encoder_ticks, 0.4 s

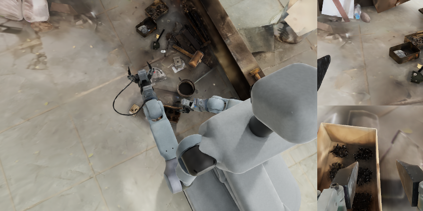R joints -75 71 -14 92 -4 -20 -11, 285 104 76, 42 62 -66, 83 -56 1, 44. L joints 79 -77 -32 -115 -9 23 4, 539 222 364, 96 -12 -26, -13 -99 -3, 101. Camera 63 314 1439, 20 -8 -98, -44 -90 -1
1197,2859,1890,3092,1999,1824,1921,44,2942,1171,1687,737,1940,2309,2090,101

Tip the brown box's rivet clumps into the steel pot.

1233,2901,1878,2982,1992,1874,1923,45,2942,1171,1687,737,1940,2309,2090,101
